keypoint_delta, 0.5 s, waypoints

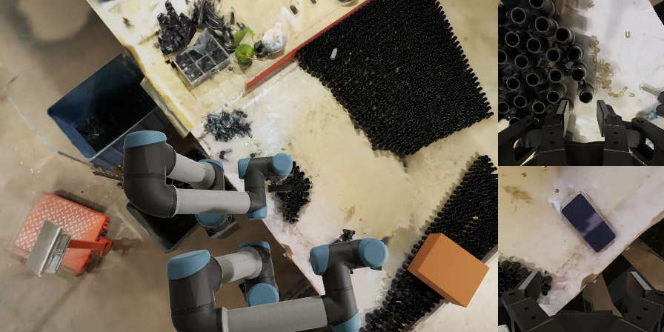R 327 1150 -31, -1 100 -2, -14 -2 -99, 85. L 121 1363 268, 1 100 0, -100 1 -4, 30. Camera 1457, 0 97 23, 100 0 0

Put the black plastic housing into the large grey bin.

R500500500 L497512498494500504503500499
